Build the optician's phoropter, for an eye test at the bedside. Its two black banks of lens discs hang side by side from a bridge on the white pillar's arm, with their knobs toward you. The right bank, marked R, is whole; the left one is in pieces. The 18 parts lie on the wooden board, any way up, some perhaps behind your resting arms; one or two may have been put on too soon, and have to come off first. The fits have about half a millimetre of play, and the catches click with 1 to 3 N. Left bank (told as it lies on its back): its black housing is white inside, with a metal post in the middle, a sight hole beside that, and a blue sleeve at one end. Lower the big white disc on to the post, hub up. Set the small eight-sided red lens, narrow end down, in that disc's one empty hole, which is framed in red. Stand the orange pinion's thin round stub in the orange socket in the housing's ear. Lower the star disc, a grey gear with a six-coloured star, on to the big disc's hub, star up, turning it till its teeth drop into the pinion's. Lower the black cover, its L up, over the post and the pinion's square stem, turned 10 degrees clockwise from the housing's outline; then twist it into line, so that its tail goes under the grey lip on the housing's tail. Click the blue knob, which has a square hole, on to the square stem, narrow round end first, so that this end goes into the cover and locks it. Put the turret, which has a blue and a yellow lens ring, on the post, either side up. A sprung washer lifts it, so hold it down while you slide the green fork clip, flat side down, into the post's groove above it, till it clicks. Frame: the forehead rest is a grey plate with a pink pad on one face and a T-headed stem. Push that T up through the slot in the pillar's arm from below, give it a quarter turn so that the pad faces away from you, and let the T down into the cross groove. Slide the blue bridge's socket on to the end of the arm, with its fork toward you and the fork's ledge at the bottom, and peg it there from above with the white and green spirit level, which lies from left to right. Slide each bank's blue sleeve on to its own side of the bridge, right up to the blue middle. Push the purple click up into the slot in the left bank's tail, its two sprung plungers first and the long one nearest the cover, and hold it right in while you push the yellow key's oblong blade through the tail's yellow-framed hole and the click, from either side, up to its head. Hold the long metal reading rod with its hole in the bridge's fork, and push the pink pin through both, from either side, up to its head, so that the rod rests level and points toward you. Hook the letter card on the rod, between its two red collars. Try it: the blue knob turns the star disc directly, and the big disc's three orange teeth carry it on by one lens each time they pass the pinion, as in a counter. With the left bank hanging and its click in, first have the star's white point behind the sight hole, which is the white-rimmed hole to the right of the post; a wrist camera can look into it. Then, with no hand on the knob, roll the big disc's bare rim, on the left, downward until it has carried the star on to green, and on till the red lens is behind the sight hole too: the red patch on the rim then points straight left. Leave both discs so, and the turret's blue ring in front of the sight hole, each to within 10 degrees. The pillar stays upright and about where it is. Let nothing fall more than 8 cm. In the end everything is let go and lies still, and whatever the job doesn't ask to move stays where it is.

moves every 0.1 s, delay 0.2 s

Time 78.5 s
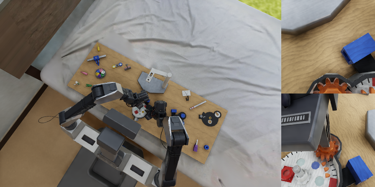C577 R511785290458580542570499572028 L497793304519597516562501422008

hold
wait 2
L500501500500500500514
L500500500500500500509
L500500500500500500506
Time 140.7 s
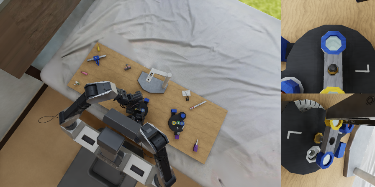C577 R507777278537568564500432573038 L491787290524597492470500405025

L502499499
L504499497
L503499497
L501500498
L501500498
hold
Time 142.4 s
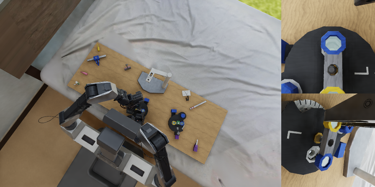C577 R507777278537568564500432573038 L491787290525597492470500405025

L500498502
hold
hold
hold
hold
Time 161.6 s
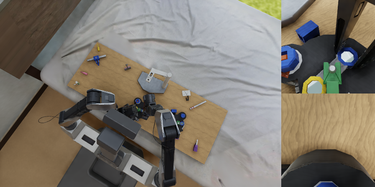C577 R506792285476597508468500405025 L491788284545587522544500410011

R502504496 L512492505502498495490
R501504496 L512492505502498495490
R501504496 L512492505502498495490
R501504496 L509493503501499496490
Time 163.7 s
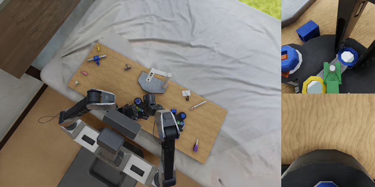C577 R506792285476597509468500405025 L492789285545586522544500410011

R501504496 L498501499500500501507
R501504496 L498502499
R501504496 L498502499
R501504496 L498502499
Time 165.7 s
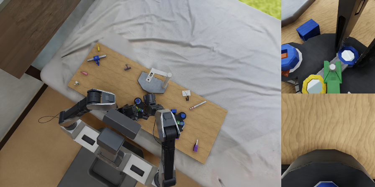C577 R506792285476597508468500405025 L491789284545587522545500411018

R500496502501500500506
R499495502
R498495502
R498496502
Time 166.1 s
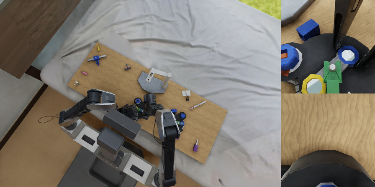C577 R506792285476597508468500405033 L491789284545587522545500411018

R499498501
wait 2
R500499501
hold
R502492499 L497493499
R505485498 L494486498
R514476494504494499500 L492481508502493499540
R522472489507488497500 L490480518503487499540
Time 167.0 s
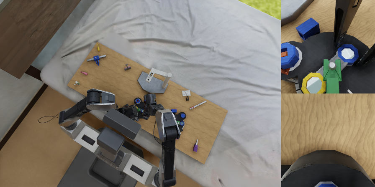C577 R506791285476597508468499405033 L491789284544587522545500411018

R534471481512480494500 L491484533505480499540
R542472477516473492500 L492488545507473499521
R549473470516470489500 L494493557510468499509
R551473468517469487500 L494497561511467499500
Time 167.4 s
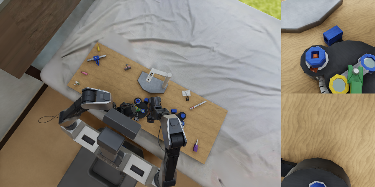C577 R515782279478597513495512401033 L487783292538586535563504422066

R551473467516469484500 L494503562511467499500
R551473467515469482500 L492509561512467499500
R550474468513469481500 L492516559513469498500
R550474467512470479500 L491522557513471498500
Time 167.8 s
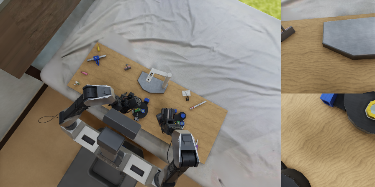C577 R534773266488596525547528416033 L485780315518577562591511460071

R550475468510471477500 L489528557514471498500
R548475469508472477500 L489531556514472499500
R540479475506478480500 L489532553514474499500
R534483479504485483500 L490532550515476499500
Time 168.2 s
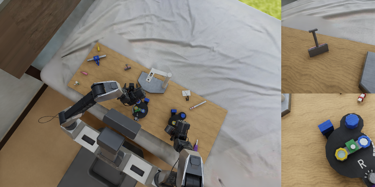C577 R552764253501593536588516455033 L483785337493562578600508503071

R519491488502493491500 L490529541512481500500
R509496495501501497500 L491526532509486500500
R502499499 L493517518505492501500
L495510507502497501500
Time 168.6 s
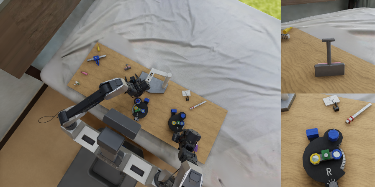C577 R563759247511591541597500474033 L481792354472548583595501531071

L497504501
hold
hold
hold
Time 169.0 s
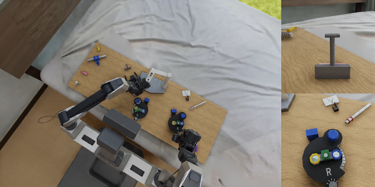C577 R563759247511591541597500474033 L480797358466544583593500538071

L496499509499500500500
L494498516498500499500
L491499522
L491498523
L492500518500499499500
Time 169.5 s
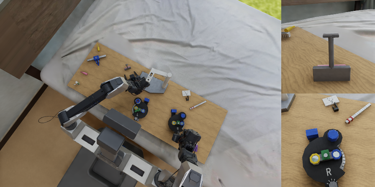C577 R563759247511591541597500474033 L479797360467545583593501537071

L493503514
L495504511
L495505509
L496506507
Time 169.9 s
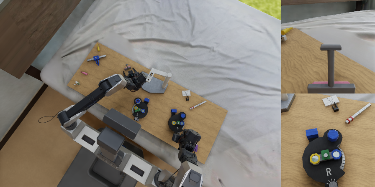C577 R563759247511591541597500474033 L476797368467546583593500537071

L497505505
L497505506
L497504507
L497504507
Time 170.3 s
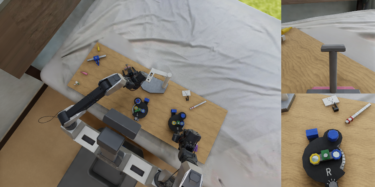C577 R563759247511591541597500474033 L475798369467546582593500538071

L498503505499500499460
L499502502499500499460
L499501501500500500460
L500500501500500500460
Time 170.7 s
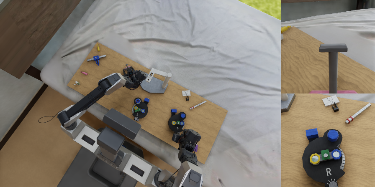C577 R563759247511591541597500474033 L475799371467546582593500537055

L500501501500500500460
L499501501500500500460
hold
hold
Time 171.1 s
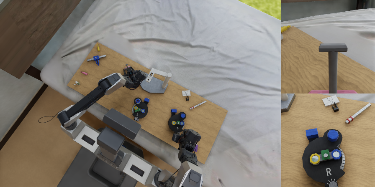C577 R563759247511591541597500474033 L475799371467546582593500537052

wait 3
R495498512501493498500 L501491499
R491495524501487495500 L502482499
R485490541502479491500 L505471497497504499490
R479488550502474489500 L508463497495507498490
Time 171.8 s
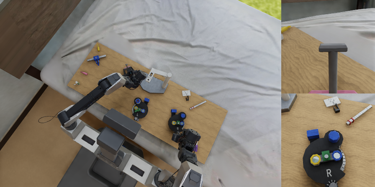C577 R562758249511590542598498478033 L474799372467547582593501537052

R474488555502471489500 L514460492489515498490
R473488557502470488500 L518461488484522497490
R474488557503471488500 L520462485482529496490
R474488557503472488500 L520462485482534495490
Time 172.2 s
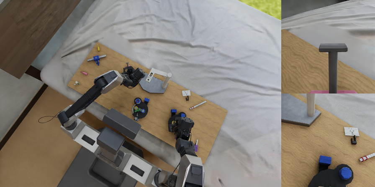C577 R557752265511587549598483507033 L476792370476555580596505526052

R475489557503473487500 L520462485485536493490
R474489557504473486500 L518462486487537492490
R474490556504474486500 L517464486491538490490
R474491556504475486500 L516466486494538488490
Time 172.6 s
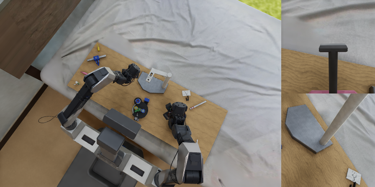C577 R547745291506581559580461546033 L487781360521578559595499468052

R475491555504476487500 L516469486497538486490
R475493553504477487500 L516470486499538485490
R480495544504481489500 L516473486502537483490
R483499535503485492500 L516475486504536480490
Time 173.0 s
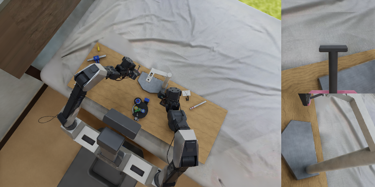C577 R539738312501575566550442565033 L496770351561575525558480421051

R490503518500492496500 L516477486506535478490
R495505507 L516480486507533476490
R497505500 L517483485508530475490
R498503500 L517485485508528474490
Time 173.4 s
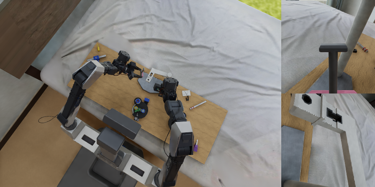C577 R535735324498572569533435568033 L503759344583555493507477403051

R498503500 L515489486507523478490
R498503500 L513493488505518483490
R498503500 L507498492502509491490
L504502498500502498490
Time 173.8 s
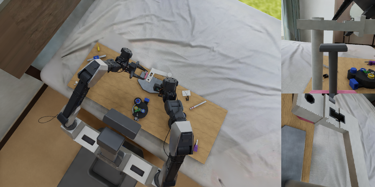C577 R534736324497573569533436569033 L509751338589526462462495408051

L501502498
L501500497
L501499498
L501499498
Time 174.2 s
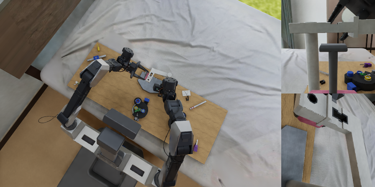C577 R534737324497573568532436570033 L510751337588520456455501411051

L501499498
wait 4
L507503497501500502490
L513506494502500504490
L514505492502501503490
